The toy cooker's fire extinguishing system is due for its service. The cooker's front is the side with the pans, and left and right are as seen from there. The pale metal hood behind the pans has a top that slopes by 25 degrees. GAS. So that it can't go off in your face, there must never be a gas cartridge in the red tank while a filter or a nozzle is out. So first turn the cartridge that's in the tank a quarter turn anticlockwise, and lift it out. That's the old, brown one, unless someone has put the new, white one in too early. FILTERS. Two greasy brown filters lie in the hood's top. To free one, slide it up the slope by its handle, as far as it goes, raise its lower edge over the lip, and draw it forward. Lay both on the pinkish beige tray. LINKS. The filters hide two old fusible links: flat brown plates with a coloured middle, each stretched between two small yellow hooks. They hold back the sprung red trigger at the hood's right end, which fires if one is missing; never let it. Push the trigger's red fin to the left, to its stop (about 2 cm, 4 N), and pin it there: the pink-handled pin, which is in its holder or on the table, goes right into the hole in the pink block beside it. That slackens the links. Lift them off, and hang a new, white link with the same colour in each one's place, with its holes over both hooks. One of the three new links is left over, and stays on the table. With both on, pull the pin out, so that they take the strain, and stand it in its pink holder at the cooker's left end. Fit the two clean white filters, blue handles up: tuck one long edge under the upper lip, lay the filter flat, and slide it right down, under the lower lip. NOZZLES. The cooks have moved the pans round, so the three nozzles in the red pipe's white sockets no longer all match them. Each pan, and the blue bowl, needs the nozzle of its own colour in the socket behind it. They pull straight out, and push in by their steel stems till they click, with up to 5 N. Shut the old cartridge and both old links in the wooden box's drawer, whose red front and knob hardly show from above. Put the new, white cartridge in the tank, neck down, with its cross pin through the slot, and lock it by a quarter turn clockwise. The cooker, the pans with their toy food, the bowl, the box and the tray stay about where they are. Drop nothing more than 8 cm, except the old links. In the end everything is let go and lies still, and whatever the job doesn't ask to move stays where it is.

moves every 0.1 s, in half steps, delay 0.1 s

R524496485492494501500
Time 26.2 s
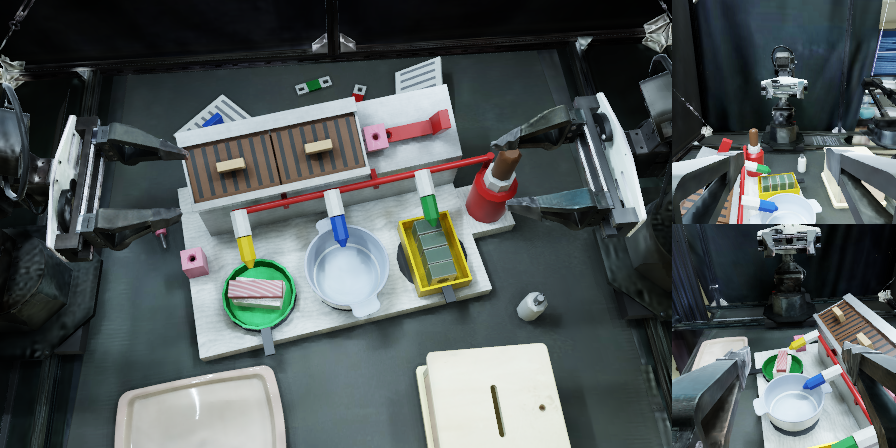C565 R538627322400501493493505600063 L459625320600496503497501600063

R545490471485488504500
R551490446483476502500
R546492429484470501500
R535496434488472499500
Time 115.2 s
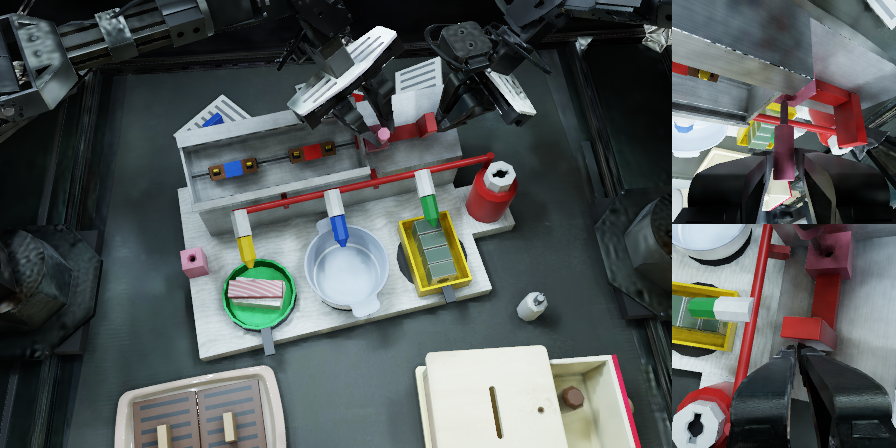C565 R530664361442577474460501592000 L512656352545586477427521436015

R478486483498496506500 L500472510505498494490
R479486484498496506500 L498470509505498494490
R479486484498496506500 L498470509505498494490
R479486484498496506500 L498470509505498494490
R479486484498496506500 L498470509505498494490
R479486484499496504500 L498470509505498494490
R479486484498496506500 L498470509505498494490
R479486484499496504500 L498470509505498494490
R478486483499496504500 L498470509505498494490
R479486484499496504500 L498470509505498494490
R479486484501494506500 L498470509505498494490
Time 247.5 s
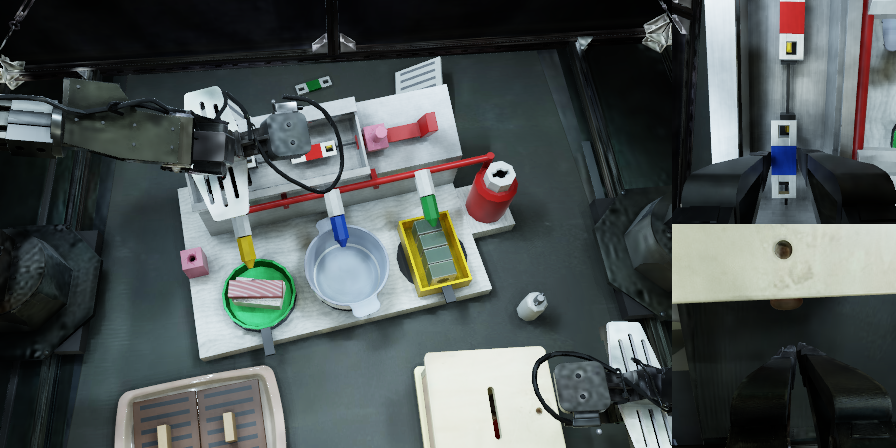C565 R571684272472596498496501600000 L462663349507590542478460589019

R517508498504492498500
R517510500504492498500
R517508498504492498500
R517508498504492498500
R517510500504492498500
R517510500504494498500
R517510500504494498500
R517508498504492498500 L500506500500500503490
R517508500504492498500 L500512500500500507490
R517510500504492498500 L502514501501500508490
R517510500504492498500 L502516501500500507490
R517510500504494498500 L500512503
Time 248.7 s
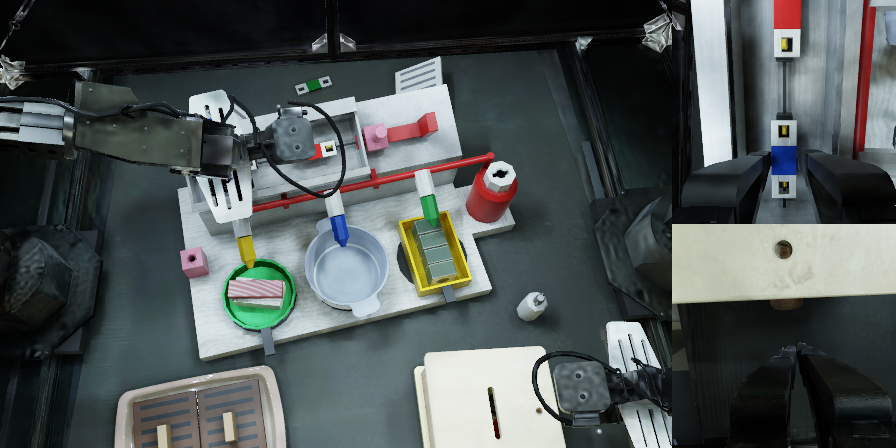C565 R571684272472596498496501600000 L462665349503591542479459589019

R517510500504492498500 L501510506501500498490
R517510500504494498500 L500510507
R517508500504494498500 L497512508
R517508500504492498500 L496512505
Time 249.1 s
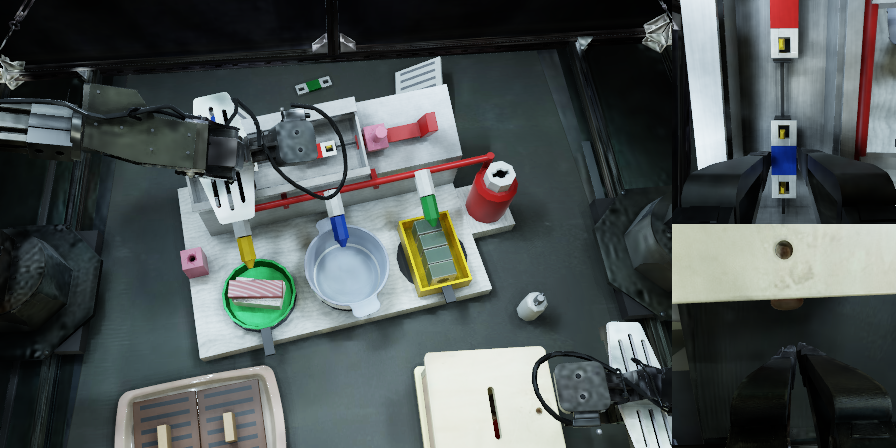C565 R571684272472596498496501600000 L462666349503591542480459589019

R517510500504492498500 L496510505
R517510500504494498500 L496510505
R517508498504494498500 L496508505
R517508498504492498500 L496510505
R517508500504492498500 L496508505
R517508498504492498500 L496510505
R517508498504492498500 L498508506
R517508498504492498500 L496510505
R517508498504494498500 L496510505
R517510500504494498500 L496510505
R514510501504494498500 L496510505
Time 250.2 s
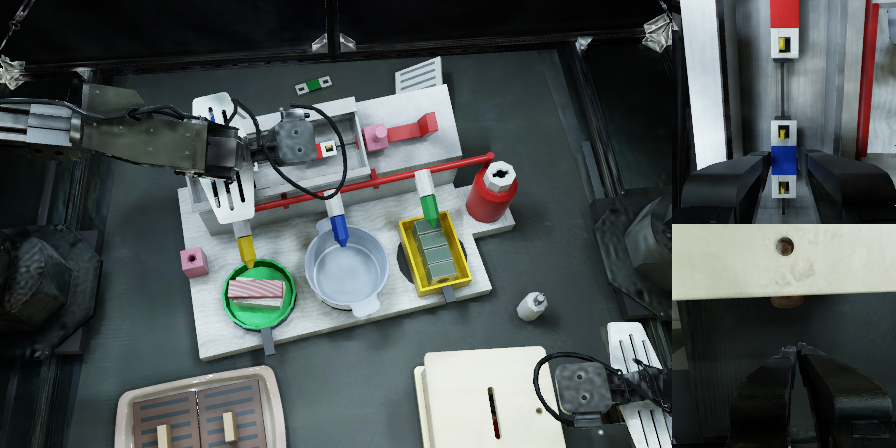C565 R572684272472596498496500600000 L462666349503591542480459589019

R513508500503494500500 L498508503
R513508500503494500500 L496510505
R512508501 L496510505
R510508500 L496510505
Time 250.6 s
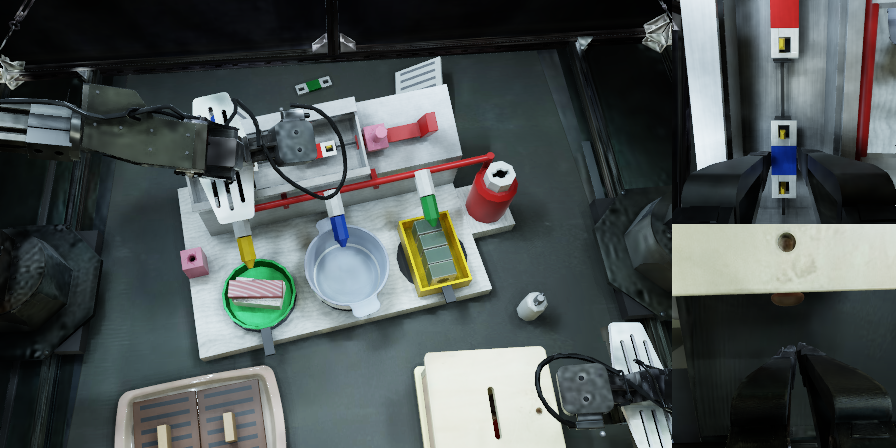C565 R572685272472596498495500600000 L462666349504591542480459589019

R511506498 L496510505
R511506498 L496510505
R510506500 L496510505
R511506498 L496510505
R511506498 L496510505
R512506501 L496510505
R511506498 L496510505
R511506498 L496510505
R511506498 L496510505501500498514
R512506501 L496508505501500498511
R511506498 L498508503501500498508
R507506500 L494508501
R506506502 L493508500
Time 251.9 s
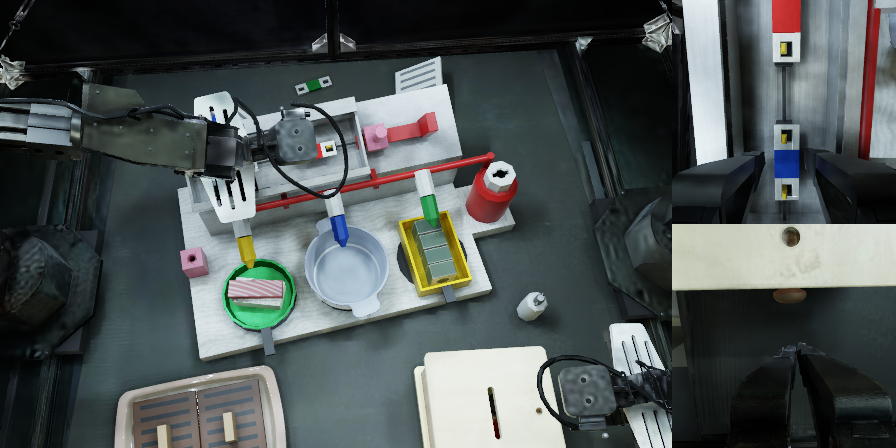C565 R572685272472596498494500600000 L463666350505590543480459589030

R506506502 L490508500
R506506502 L490506500
R506506502 L493506500
R506504502 L496488492
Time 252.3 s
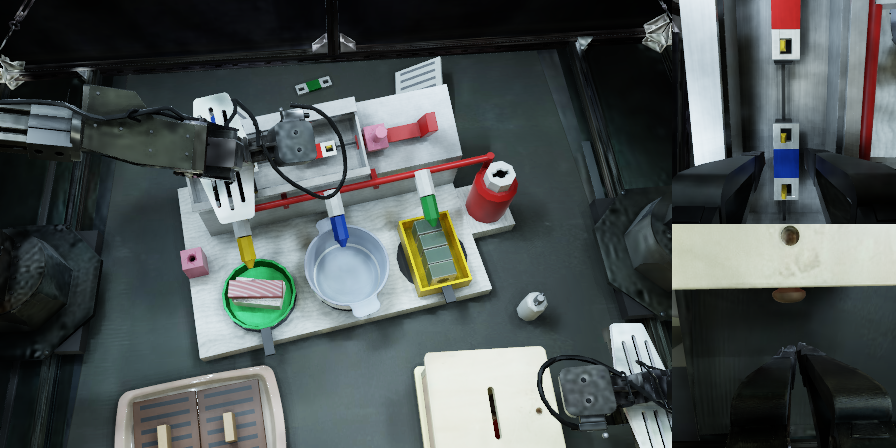C565 R573685272472596499494500600000 L462667350505590543480459589030

R504504501 L498472486
L503458480
L509448474
L526440472
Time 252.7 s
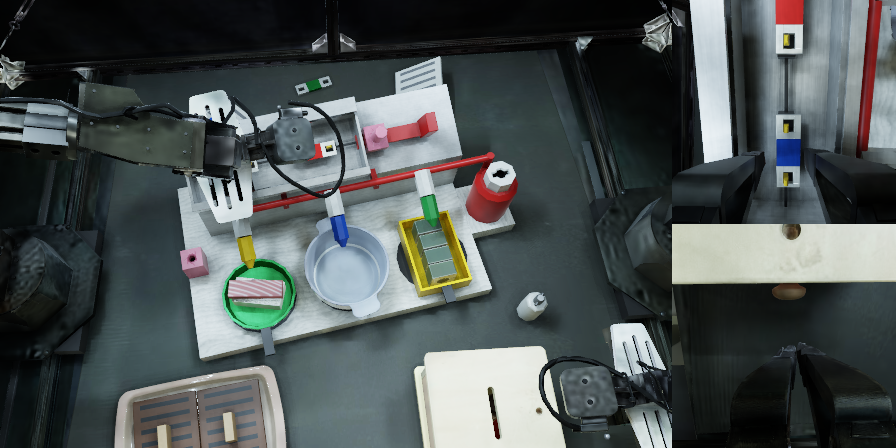C565 R573685272472596499493499600000 L461663348502590543479459589030

L542432474
L560440483499504494508
L573452490499504494508
L579460495500504493500
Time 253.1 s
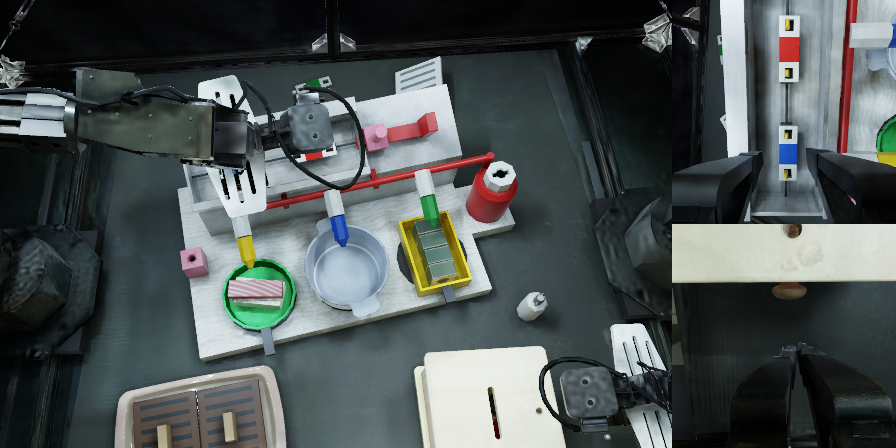C565 R573685272472596499493499600000 L472652346505590543478459589037

L554474495501504496500
L557478498500506493500
L570478500501508488500
L583474503504508485500
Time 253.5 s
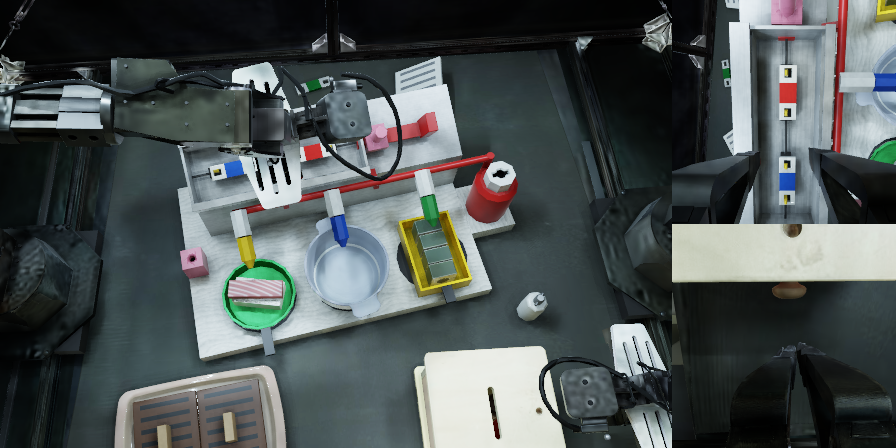C565 R573686272472596499493499600000 L483649347510590543479459589037

L559478502504506488500
L561482506502506487500
L573482510502506487500
L584484511504506485500
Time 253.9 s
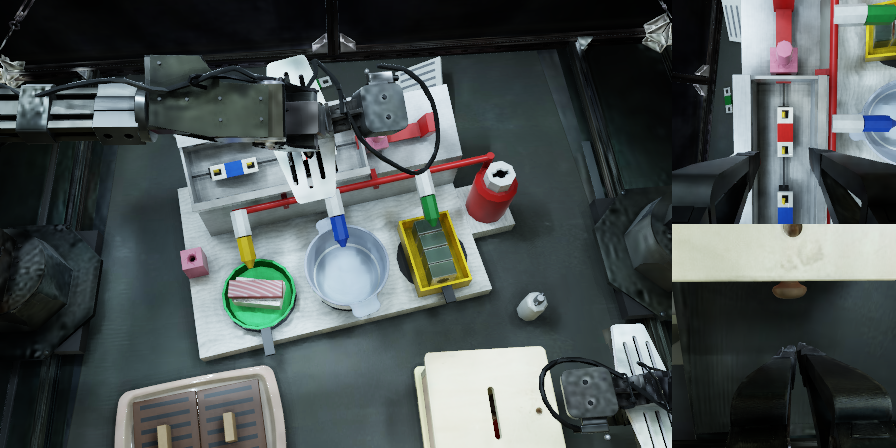C565 R573686272472596499493499600000 L495648348517588544479459589037

L557484511501504488500
L553490513501504488500
L554492515503504490500
L551494516503504490500
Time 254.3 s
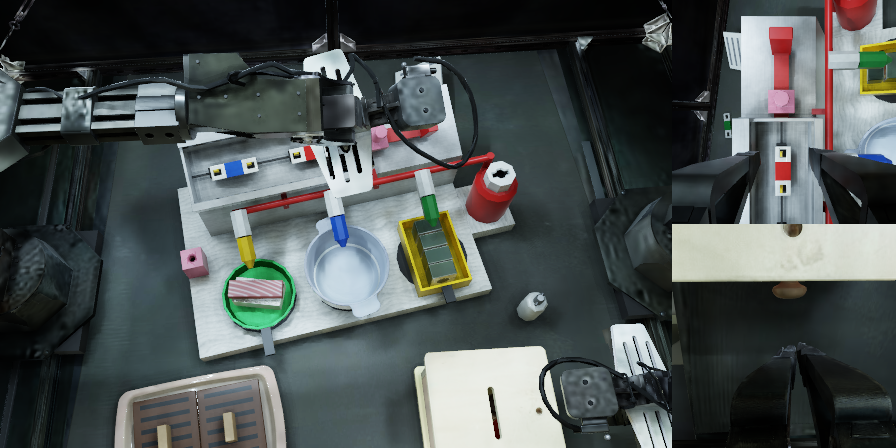C565 R573686272472596499493499600000 L503648350521587544479460589037

L543494513502504491500
L537490511502502491500
L526488509500502493500
L520490507502502494500
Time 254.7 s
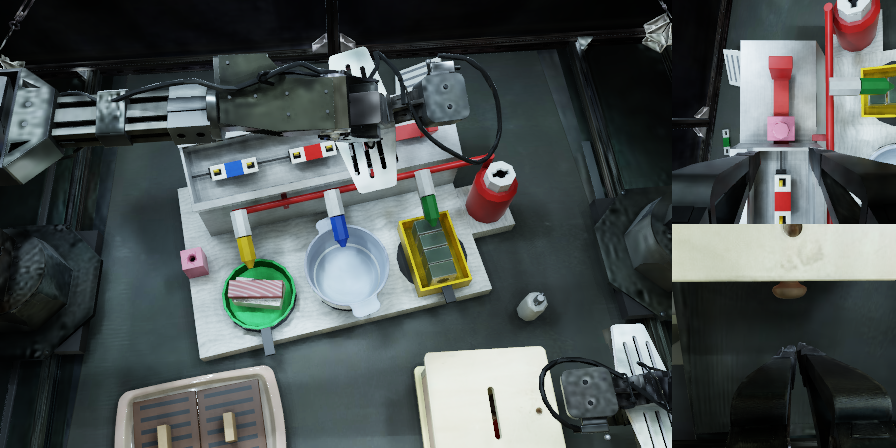C565 R573686272472596499493499600000 L509649352524586545479459589037

L514494508
L514496508
L513496510
L512494511
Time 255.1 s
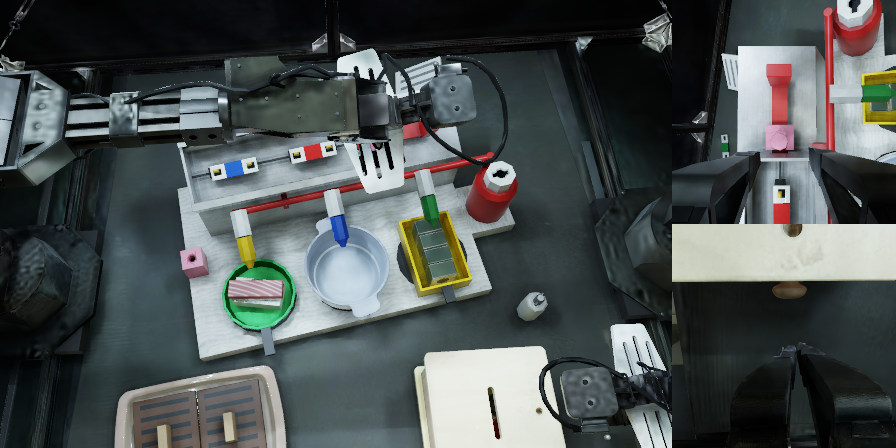C565 R573686272472596499493499600000 L511651353524586545480459589037

L511494508
L509490504
L506486502
L504484501
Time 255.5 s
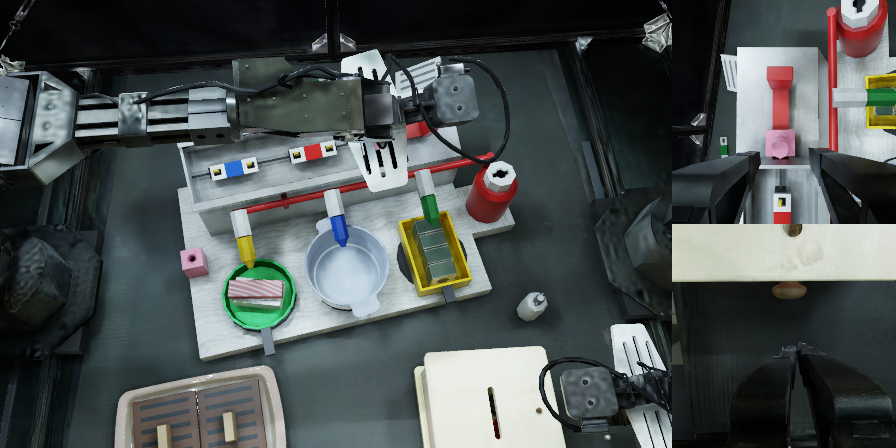C565 R573686272472596499493499600000 L512653354524586545479459589037

L504482501
L504482501
L504482501
L503482502
L504482501
L503482502
L504482501
L504482501
L503484502
L502486501
L503486500
L502488501
L502486501
L502488501
L503486500
L503486500
L503488500
L502488501
L502488501
L502490501
L499490502
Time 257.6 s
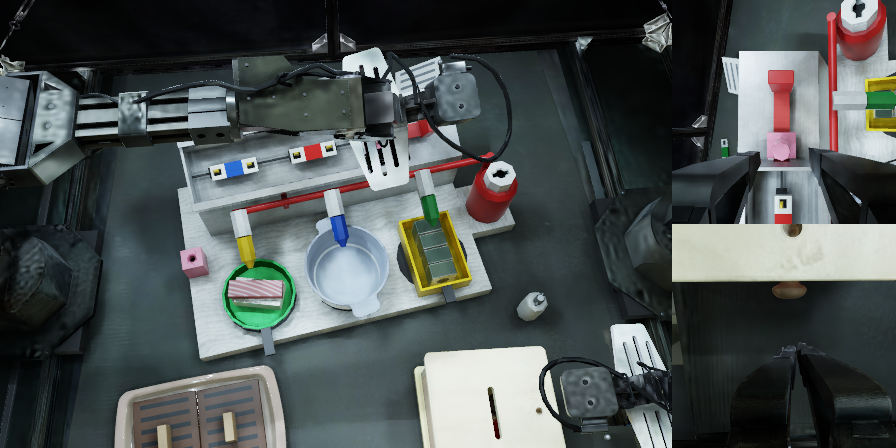C565 R573686272472596499493499600000 L512652354525586545479459589037

L500492500
L500490500
L499490502
L500490500
L500492500
L499490502
L500490500
L499490502
R498490509499512494500 L497508510
R498480519497524490500 L497526518
R497468528496534489500 L493542522
R494456528493540490500 L489546524
R494452528491544488500 L490538517
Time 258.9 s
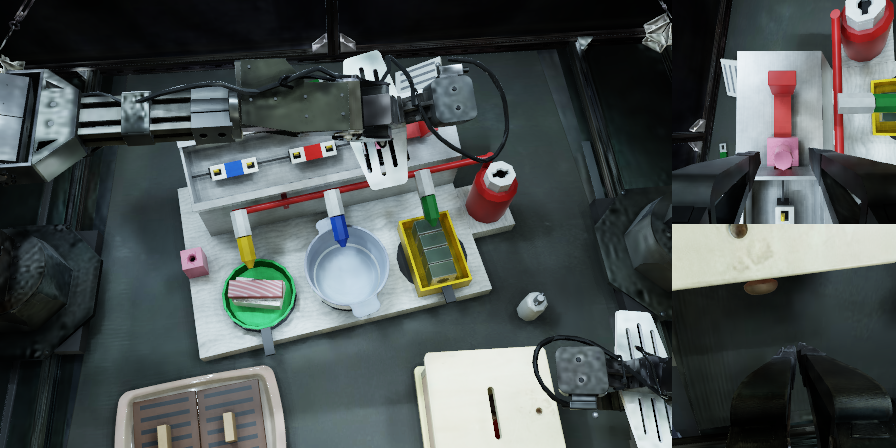C565 R574683278480598503510499599000 L512657357527585545480459589037

R493454530490546487500 L490532513
R493454530491544488500 L494520505497498500463
R491454531490544490500 L493512502499498502463
R493456532490544490500 L493510500499498502477
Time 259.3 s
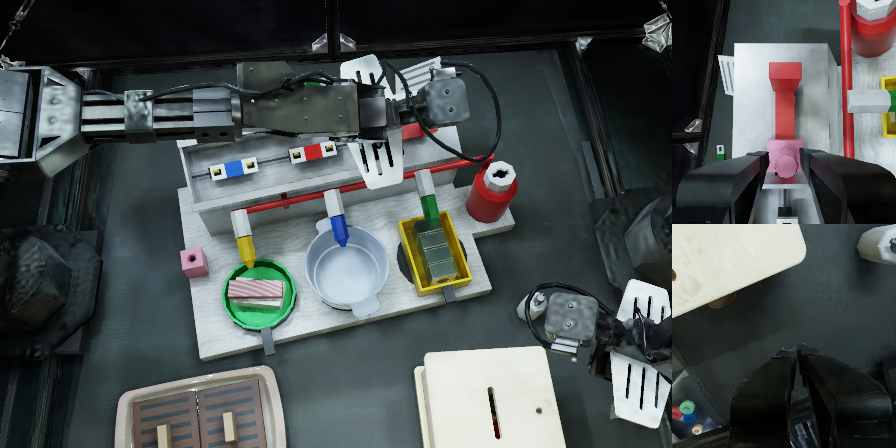C565 R574675285490599504540501591000 L512660359527585545479459589016

R492458534490544490500 L492508501499498502485
R492460537490544490500 L493510500499500502485
R493460535490544490500 L493508500499500502485
R492462537490546490500 L493508502
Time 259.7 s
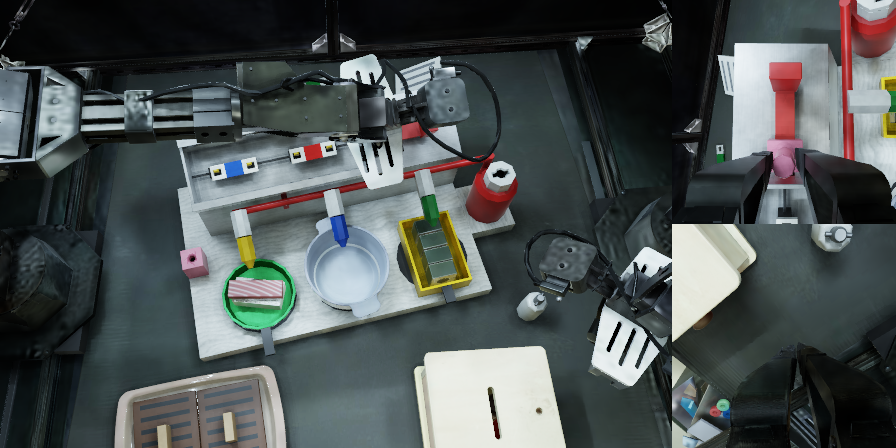C565 R575670293498600501564500577000 L512660359527585545479459589016

R489462537490544490500 L493510500
R491464538490544490500 L492496497
R490464540490544490500 L494484495
R490466540489544492530 L495474494
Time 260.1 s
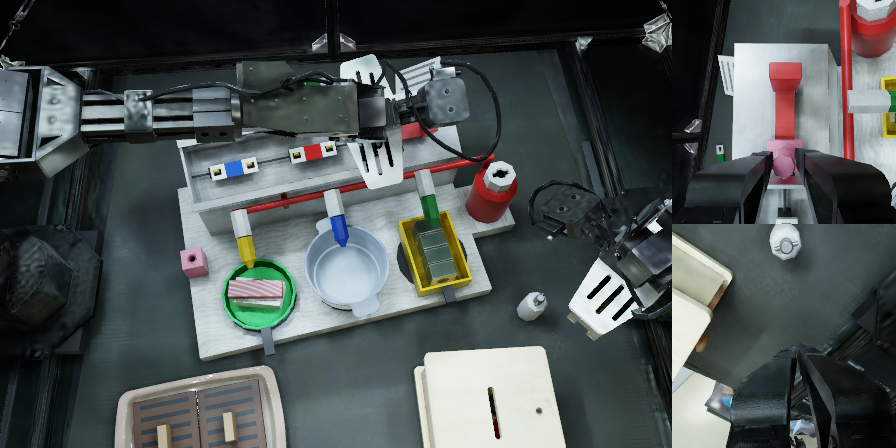C565 R574665300505600496582498557004 L512659358527585545479460589016

R489468542490546493530 L498466489
R490468543490546493522 L499462484
R490470543489544492505 L500456483
R489470544489544492500 L502454484
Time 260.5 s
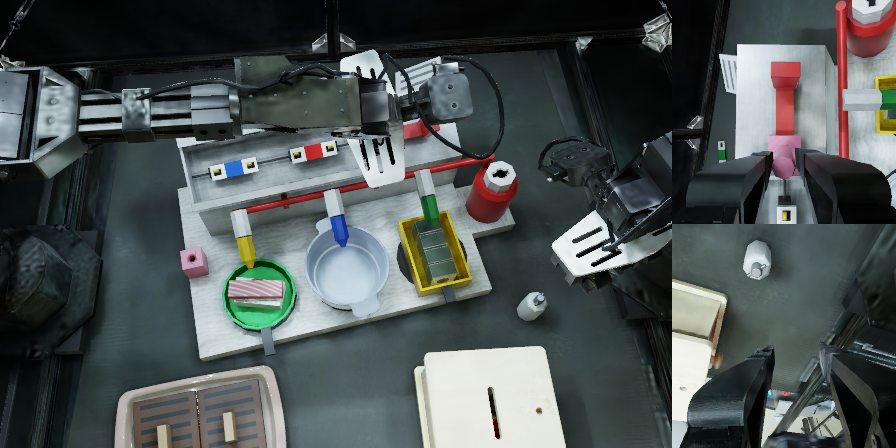C565 R574661307509599490593495535030 L512656357525586544479460589016

R489472544490544493500 L505452481
R491472546490544493500 L503438472
R489476547490544493500 L506426459
R489478542490538493500 L502420451
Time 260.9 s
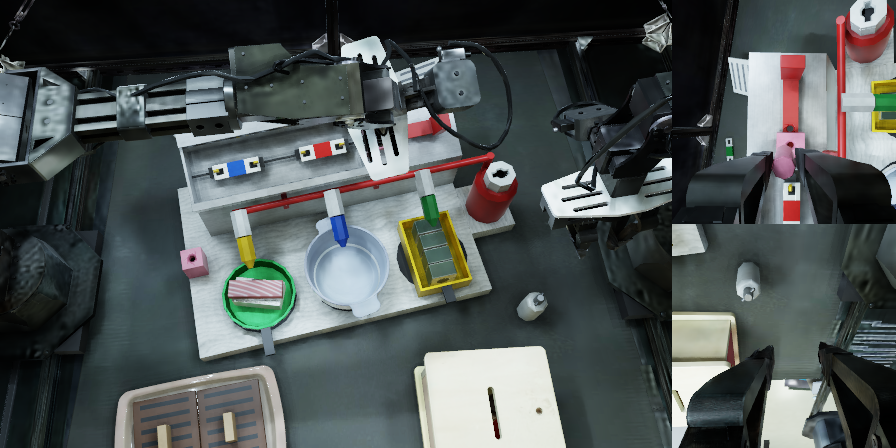C565 R573657316511597480599490506030 L512644353525585545478459589016

R488482536492534494500 L496418449
R489484532492530497500 L491422448
R490488520496520499500 L493446462
R490488523494520498500 L483454460497502498490
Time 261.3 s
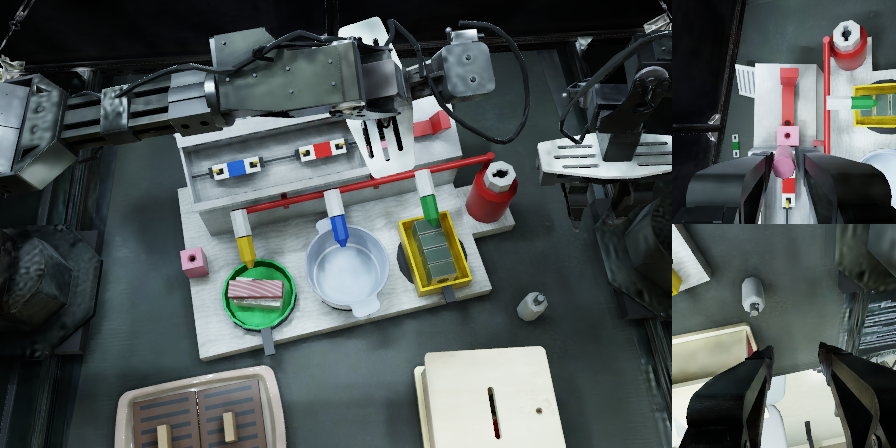C565 R573656321511596475599487491030 L512634347526585545478460589016

R489486527495522496500 L472450454496502499490
R489486534494528495500 L464436445494504498490
R490490523495520496500 L473442457495504494490
R489490524494520498500 L457462460493504492490
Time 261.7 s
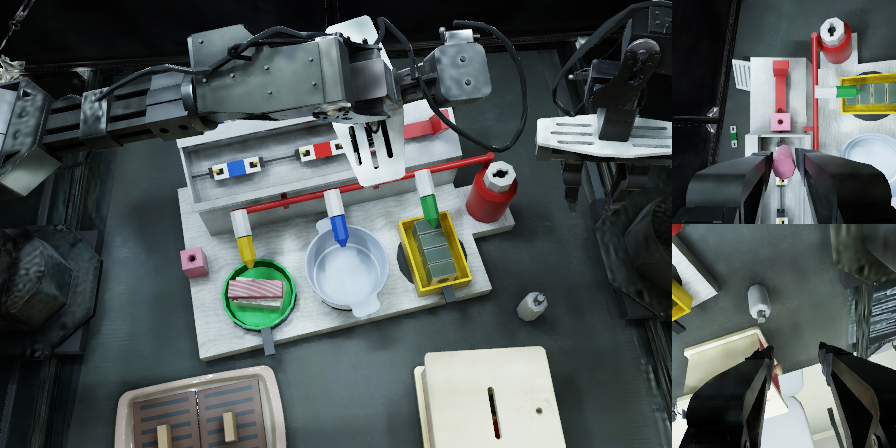C565 R573655326510595471596483478030 L507628340526587543480462590016

R489490527494524498500 L437476460488504493490
R488488536492530497500 L425484453485504494490
R489490524494520498500 L448490463490504497490
R489490524494520498500 L447510467490504497490
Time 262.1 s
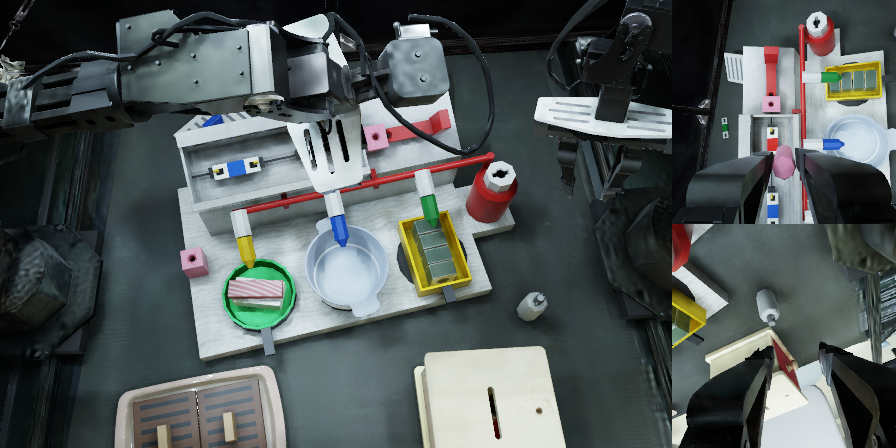C565 R572654330508594466591479465030 L497625334529588536480469593016

R489490527494522498500 L437528470487504498490
R489490534494528495500 L426530469486504495490
R491492526497520498500 L445522476490502497490
R491494526496520499500 L449532479490502497490
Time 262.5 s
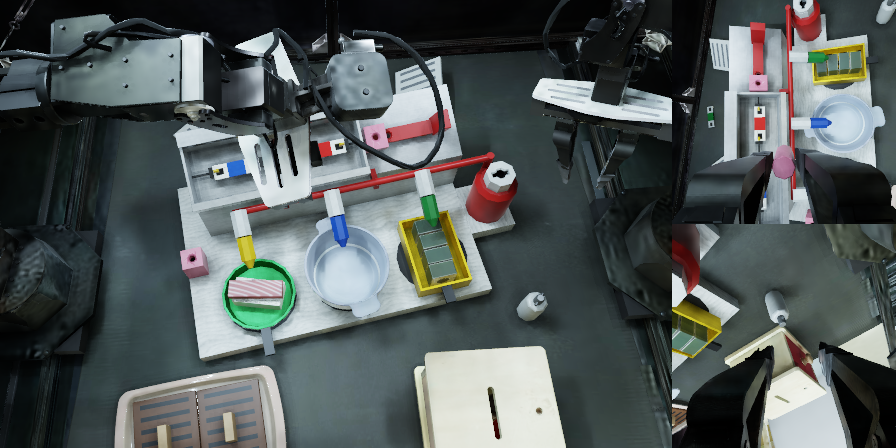C565 R571653334506592462586476455030 L488628331532590530480475595016

R490494530494524498500 L440542477487502498490
R489492537492530497500 L431550478487502498490
R491492526494520498500 L449538484490502500490
R489494527496520499500 L451544485488500499490
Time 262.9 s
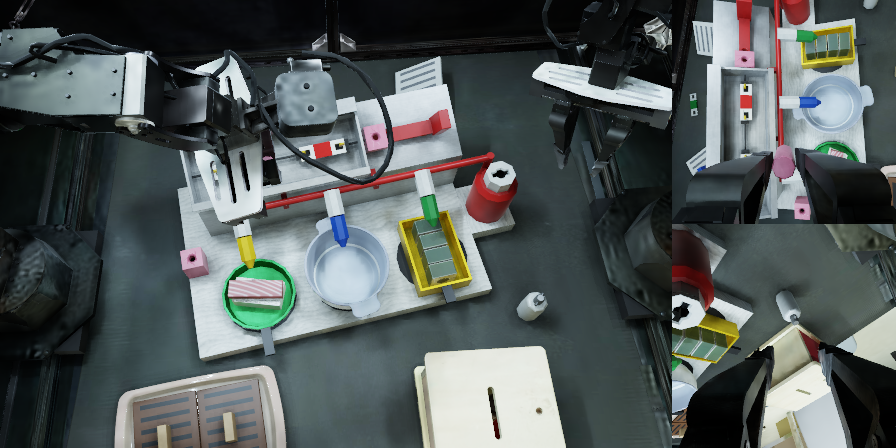C565 R571653339503591458578472444030 L478634328535591524481481596016

R490496530494522498500 L444554485487500498490
R488494536491528498500 L437562487484498498490
R489494527496520499500 L453546492490498500490
R491494528496520499500 L455550493490498500490
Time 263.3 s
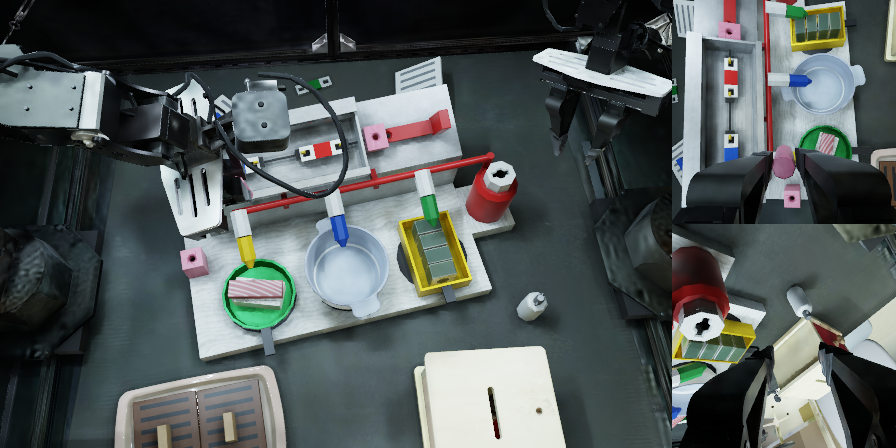C565 R570653343499589454569468435030 L469641326538591517481489598016

R490496530494524498500 L447560490487498500490
R489496537492528497500 L439570491486496499490
R491496528496520499500 L455552496490498500490
R491496528494520501500 L456554495490498500490
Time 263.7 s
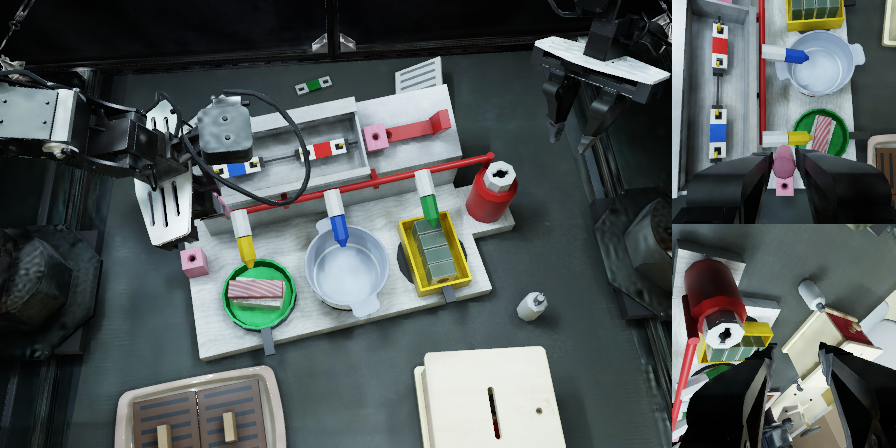C565 R569654348495587452559464428030 L461648325540591513479496598016

R489496532493524500500 L450566493487498500490
R489498537491530498500 L443576492487496500490
R491496528496520499500 L459560494490496503490
R490498530496522499500 L461562495495498504490
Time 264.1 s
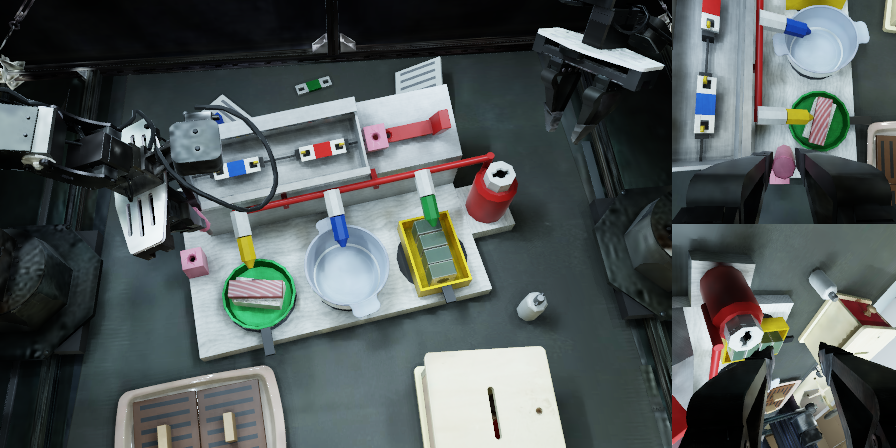C565 R568654352489585449548459422030 L454657324542590508477502597016

R487500533494524501500 L460570497
R489500537493526500500 L458572496
R493498530496520499500 L467556497498500506490
R489498532494524501500 L477548497
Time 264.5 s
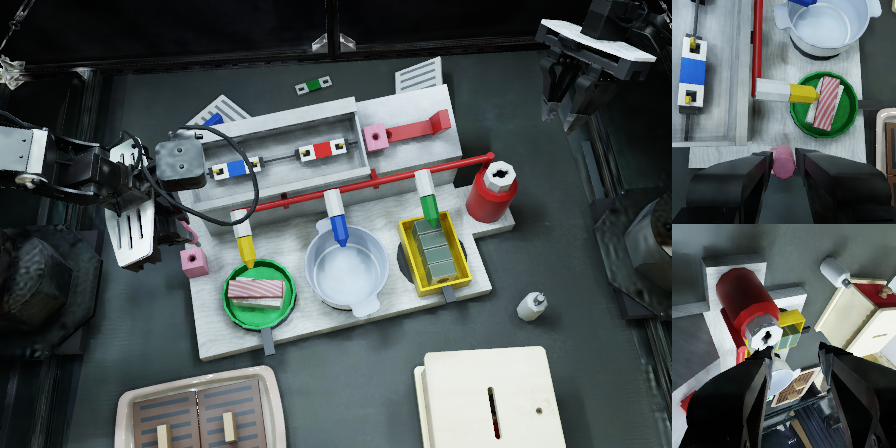C565 R567655356484583447537455419030 L448665324542590507477503597016

R488502536494528501500 L481546498
R489502537493528500500 L482546497498500506490
R491500528497518500500 L486536499498500506490
R490498523496514502500 L488526499
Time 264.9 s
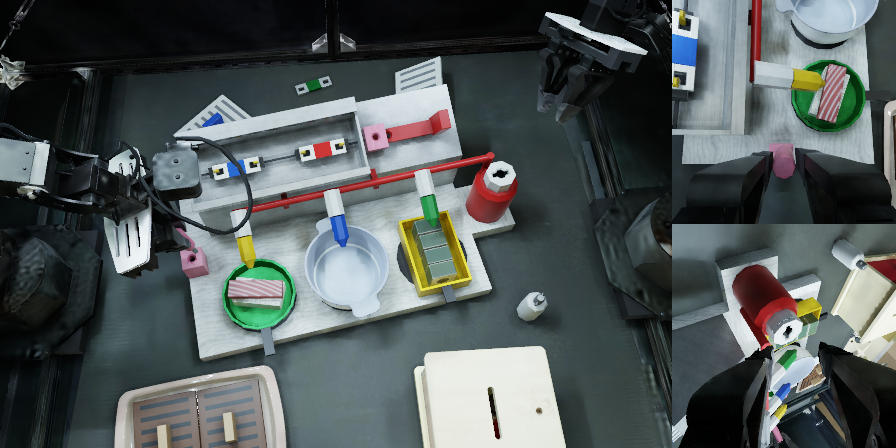C565 R566657361478581446525451416030 L447670324542590507477503597016

R491498521496514502500 L491520498
R492498524497516500500 L492518497498500506490
R492498524497516500500 L492518497498500506490
R490498523497516500500 L491518498498500506490
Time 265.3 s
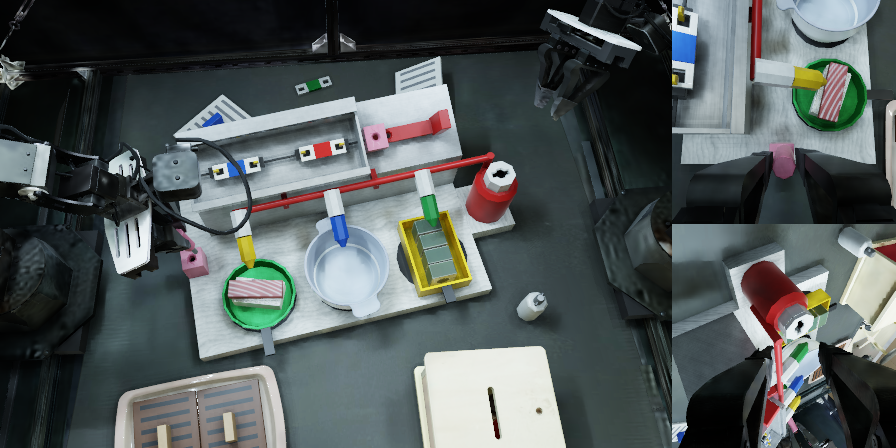C565 R565658364473580446517449416030 L447670324542590507477503597016

R493498522496516502500 L491518498498500506490
R494498518499512502500 L491518498500500507490
R495494514500506503500 L490520497500500507490
R494494508 L490520497500502507490
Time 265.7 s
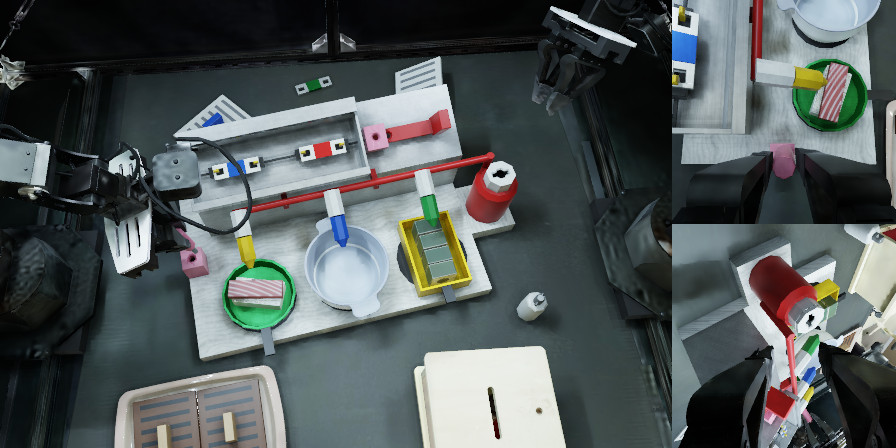C565 R565658365471579446512447416030 L447670324542590507477503597016

R494494508 L491520496498502506490
R497494508 L491520496498500506490
R497494508 L492518497498500506490
R496494509 L490518497500500507490
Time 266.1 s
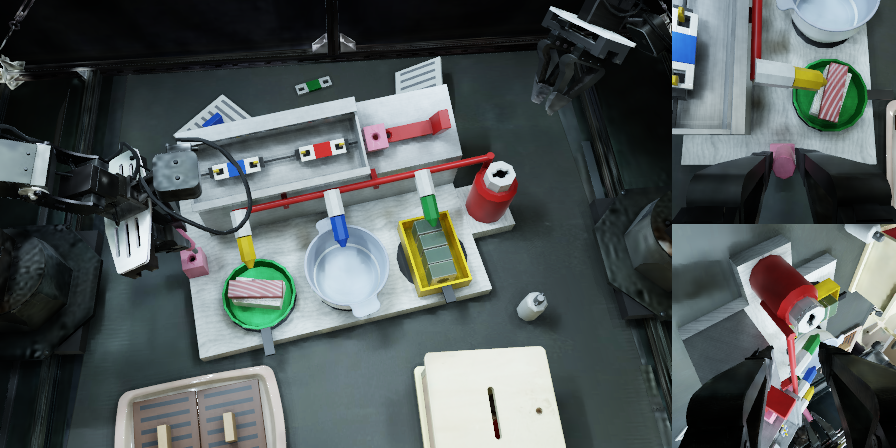C565 R565658366471579446512447416030 L447670324543590507477503597016

R496492509 L490518497500500507490
R495492506 L491518496498500506490
R497494508 L491518496498500506490
R495494506 L491518496498500506490
R497494508 L491518496498500506490
R495494506 L491518496498500506490
R495492506 L491518496498500506490
R495494506 L491518496498500506490
R495494506 L491518496498500506490
R492500524494518501500 L488524496497500510490
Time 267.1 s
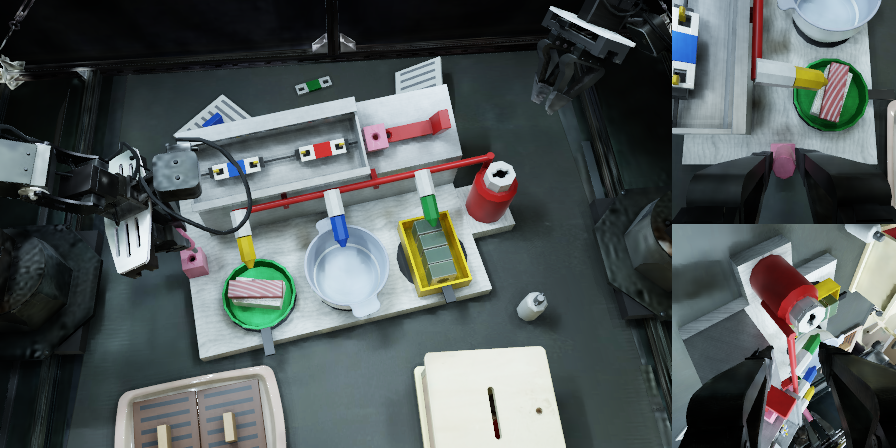C565 R565658366471579446512447416030 L446670324542590507477503597016

R489506542490534500500 L486528495496500515490
R487512553487542500500 L490522497498502513490
R483514555487544500500 L491514498498502509490
R483516555487544500500 L494508501
